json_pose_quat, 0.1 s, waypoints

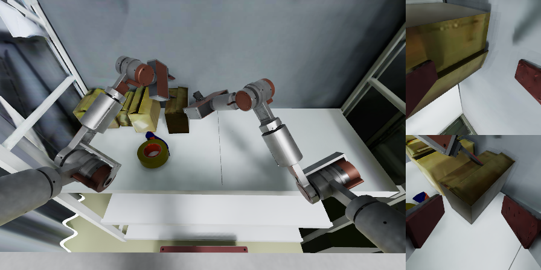R 643 51 190, 61 56 -57, 68 -74 0, 63. L 799 152 179, 63 -36 -69, 75 6 66, 84. Base. Head 0 48. Camera 63 3 660, 67 0 -75, 0 -100 0
{"right": {"position": [0.643, 0.051, 0.190], "rotation": [0.167, -0.825, -0.323, -0.432], "gripper": 0.063}, "left": {"position": [0.799, 0.152, 0.179], "rotation": [0.377, 0.674, 0.624, 0.122], "gripper": 0.084}, "base": [0.000, 0.000, 0.000], "head": [0.000, 0.837]}

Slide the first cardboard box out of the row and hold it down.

{"right": {"rotation": [0.168, -0.826, -0.322, -0.431]}, "left": {"position": [0.798, 0.142, 0.179], "rotation": [0.378, 0.672, 0.626, 0.120]}, "base": [0.000, 0.000, -0.001], "head": [0.000, 0.833]}
